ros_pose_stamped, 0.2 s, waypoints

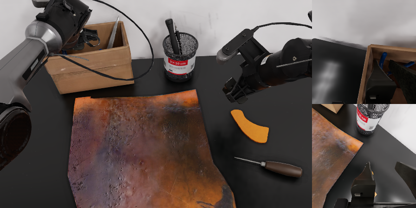R 471 -164 87, 53 19 -83, 59 -78 20, 63. L 596 247 108, 53 34 -78, 30 -93 -20, 31. Camera 40 30 575, 61 -1 -79, -4 -100 -2
right_pose: {position: {x: 0.4710, y: -0.1639, z: 0.0872}, orientation: {x: 0.897, y: 0.331, z: 0.293, w: 0.001}}
right_gripper: {position: 0.0628}
left_pose: {position: {x: 0.5964, y: 0.2470, z: 0.1079}, orientation: {x: -0.936, y: -0.113, z: -0.300, w: 0.145}}
left_gripper: {position: 0.0314}

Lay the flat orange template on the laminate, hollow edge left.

right_pose: {position: {x: 0.4151, y: -0.1876, z: 0.0587}, orientation: {x: 0.889, y: 0.429, z: 0.158, w: -0.017}}
right_gripper: {position: 0.0715}
left_pose: {position: {x: 0.5963, y: 0.2471, z: 0.1083}, orientation: {x: -0.935, y: -0.113, z: -0.305, w: 0.141}}
left_gripper: {position: 0.0317}
